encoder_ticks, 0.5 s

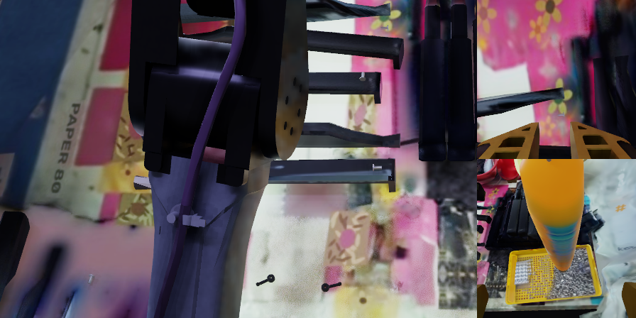R joints -41 40 64 -66 -33 -25, 191 -218 311, 83 0 -56, 0 -100 -1, 93. L joints -12 138 122 -53 -1 -7, 545 63 73, 36 -5 -93, -8 -100 3, 17. Camera -109 2 714, 55 22 -81, 12 -98 -18
1587,2507,2777,1298,1676,1759,93,1917,3620,3439,1449,2037,1971,17

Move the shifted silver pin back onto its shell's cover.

1587,2507,2777,1298,1676,1759,93,1906,3661,3447,1448,2021,1949,16
